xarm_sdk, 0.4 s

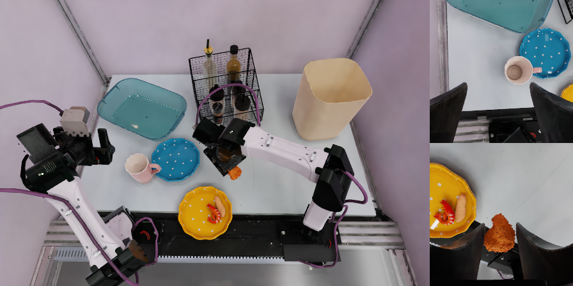R 184 -36 160, 31 10 -94, 63 -77 13, 42. L 186 354 290, 81 -7 -58, -8 -100 1, 86. Camera -198 -23 943, 52 4 -86, 1 -100 -4
right.set_servo_cartesian([184.3, -36.1, 160.0, 172.4, -17.7, 41.7])
right.set_gripper_position(415)
left.set_servo_cartesian([185.6, 354.0, 289.8, 179.4, -54.7, -3.9])
left.set_gripper_position(850)

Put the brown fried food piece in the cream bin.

right.set_servo_cartesian([237.7, -106.4, 223.1, 167.7, -24.2, 29.0])
right.set_gripper_position(0)
left.set_servo_cartesian([185.6, 353.9, 289.7, 179.4, -54.7, -4.0])
